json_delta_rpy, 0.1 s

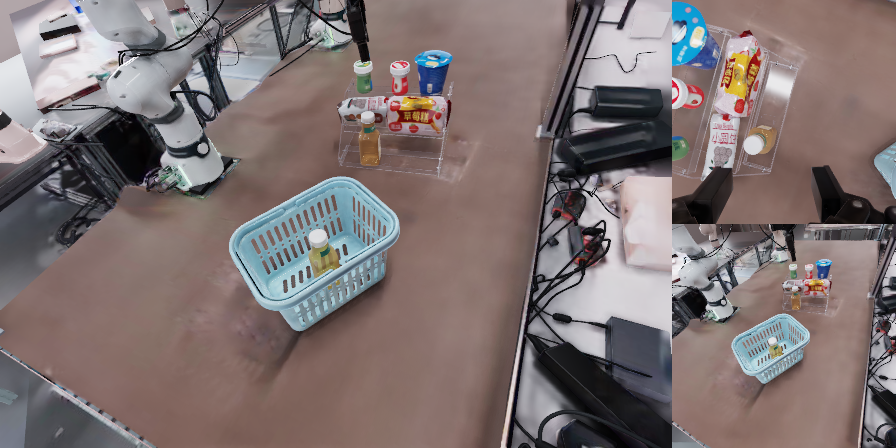R 533 169 378, 11 11 -99, 39 -92 -6, 62. Camera 878 -606 743, -37 56 -74, 90 42 -13

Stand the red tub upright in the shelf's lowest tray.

{"arm": {"position": {"x": -0.7, "y": 14.0, "z": -5.7}, "rotation": {"roll": 0.2, "pitch": -0.4, "yaw": 1.4}}}
